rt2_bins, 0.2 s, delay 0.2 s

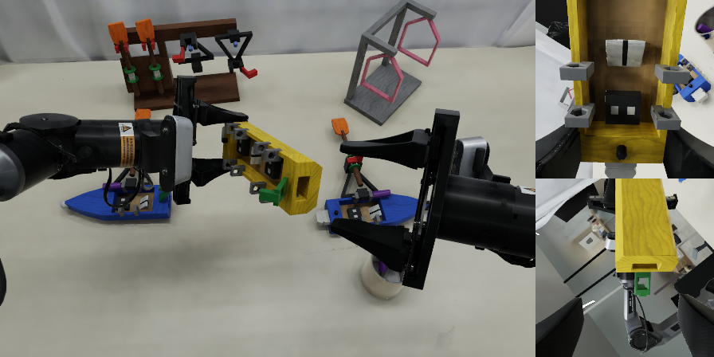R 190 -82 360, 33 93 -19, -61 6 -79, 74. L 336 37 237, 28 -90 -34, -62 11 -78, 58. Camera -12 7 713, 52 -2 -85, -2 -100 2

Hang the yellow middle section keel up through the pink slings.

0 128 128 128 128 128 128 66 128 128 128 128 127 128 139
